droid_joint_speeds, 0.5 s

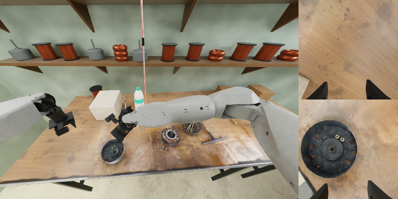R joints -85 -15 97 109 -130 -43 -48, 415 228 193, 14 41 -90, 87 -49 -9, 43. L joints 78 91 -87 -104 -9 -35 79, 458 538 193, 0 1 -100, -64 77 1, 42. Torso joints -66. Base. Camera 155 62 672, 77 0 -64, 0 -100 0

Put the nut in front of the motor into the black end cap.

[0.00, 0.00, 0.01, 0.00, 0.00, 0.00, 0.01, 0.50, 0.00, 0.00, 0.00, 0.00, 0.00, 0.00, 0.00, 0.52, 0.000, 0.000, 0.000, 0.000]
